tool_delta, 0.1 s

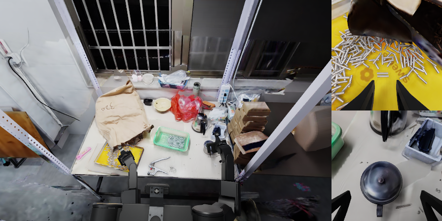R 333 1092 641, -14 75 65, 98 0 21, 99. L -338 1173 600, -43 70 57, 79 -2 61, 29. Camera 1225, -1 74 67, 100 2 0

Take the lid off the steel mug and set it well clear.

R503491515501500499500 L495495517502500501501
